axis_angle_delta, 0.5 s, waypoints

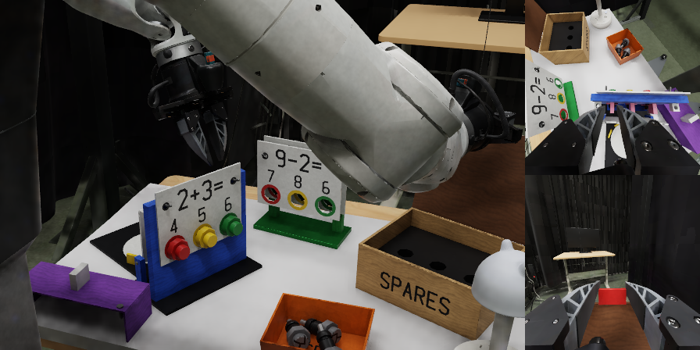R 613 -483 264, 93 -37 -6, -37 -93 0, 40. L 454 -63 202, -20 -40 -90, -89 45 0, 19. Camera -434 -465 611, 86 30 -42, 33 -94 0

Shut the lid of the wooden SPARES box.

right position: -1.9 0.7 0.5; rotation: 0.45 0.89 0.00 2.2; gripper: 0.0
left position: 0.0 0.0 0.0; rotation: 0.68 -0.55 0.48 0.1; gripper: 1.9
